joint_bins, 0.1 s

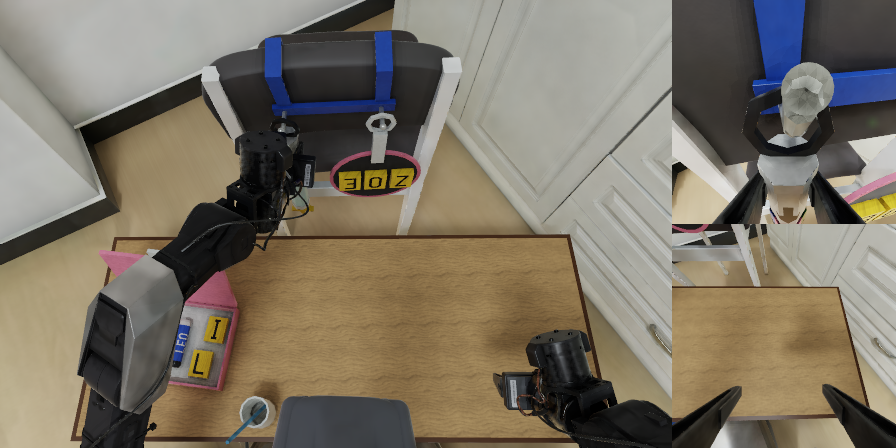R joints 20 75 -30 8 -13 14, 240 -282 501, 34 1 -94, 2 -100 -1, 79. L joints -31 125 -118 4 24 -3, 588 98 634, 88 -10 -47, -11 -99 1, 32. Camera 160 -1 1276, 41 3 -91, 2 -100 -2

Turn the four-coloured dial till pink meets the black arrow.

128 128 128 128 128 128 216 128 128 128 128 128 128 50
